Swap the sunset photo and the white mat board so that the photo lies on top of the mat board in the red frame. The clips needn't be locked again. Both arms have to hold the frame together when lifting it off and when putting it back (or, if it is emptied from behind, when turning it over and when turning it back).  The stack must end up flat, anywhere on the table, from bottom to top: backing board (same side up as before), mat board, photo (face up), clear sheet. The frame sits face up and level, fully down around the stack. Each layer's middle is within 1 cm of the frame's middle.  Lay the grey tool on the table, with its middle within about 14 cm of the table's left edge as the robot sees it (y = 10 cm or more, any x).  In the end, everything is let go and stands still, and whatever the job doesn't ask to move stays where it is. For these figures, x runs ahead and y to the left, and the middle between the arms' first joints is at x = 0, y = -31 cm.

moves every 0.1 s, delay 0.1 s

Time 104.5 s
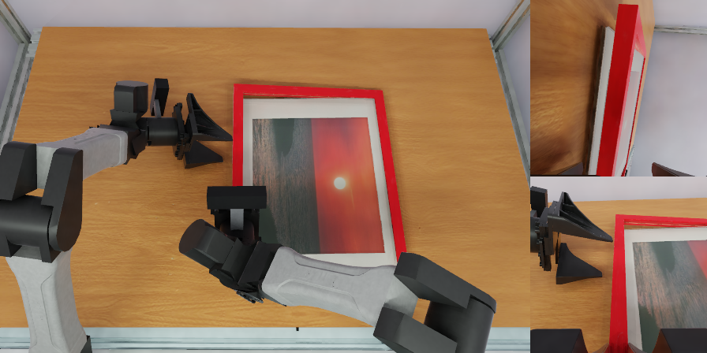C566 R487702323495548587600505503018 L480700354592534520531406515069

R506502502501501497490 L494457503503500503480
R506502502501501497490 L502452507504499504490
R506502502501501497490 L514471509503496511485
R506502502501501497490 L525493506498494519500
R506502502501501497490 L533512505494491524486
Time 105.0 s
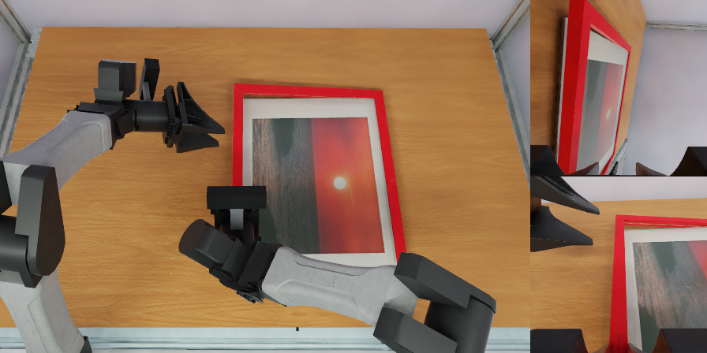C566 R487702323495548587600505503018 L482683351591538518536408515035

R506502502501501497490 L533520509494489527500
R506502502501501497490 L517518514497489521500
R505502501 L515516517498488521496
R505503500 L519519514495487523491
R505503500 L511518517496488519500
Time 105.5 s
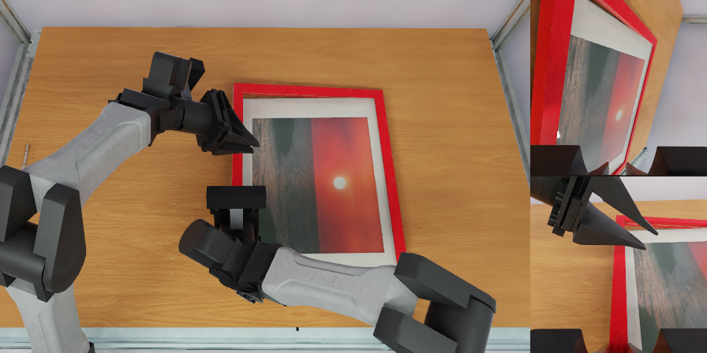C566 R487701323495548588600505504018 L497684347577561517558421522016

R505503500 L519523514495489520495
R504502500 L521533512491488524492
R504502500 L512536515493489521500
R504502500 L516538514494489522500
R503502500 L516540512492488525494
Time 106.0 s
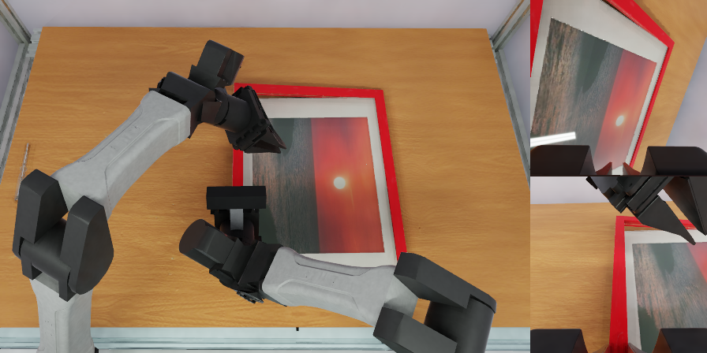C566 R487701323495547588600504504018 L509682345562577518572436528011

R502502500 L512552517494489521490
R502501500 L507560516497491515500
R501502500 L496565514496492512500
L491561513495493510500
L487560509494494510500
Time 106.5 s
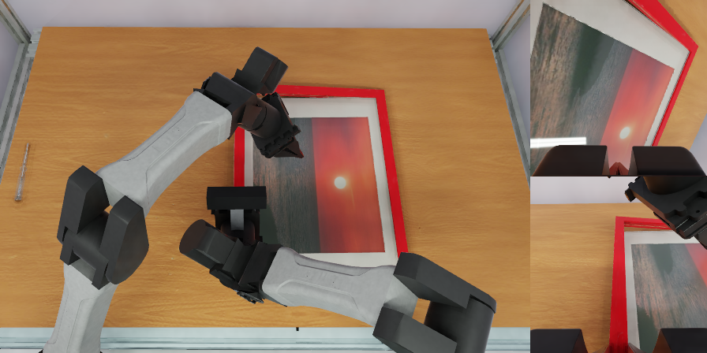C566 R488701323496547588600503503018 L518690346549585520578447533000

L485560507494495509500
L484558505493496508500
L484555504493496508500
L485552504493496508500
L485548504493496508500
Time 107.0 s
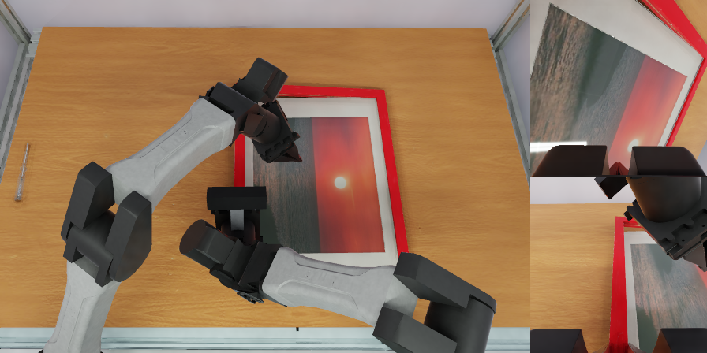C566 R488701323496547588600503503018 L518697347548585521578448534000

L485548504494496508500
L485549505494496508500
L484550504494496508500
L484548504494496508500
L484546503493496508500
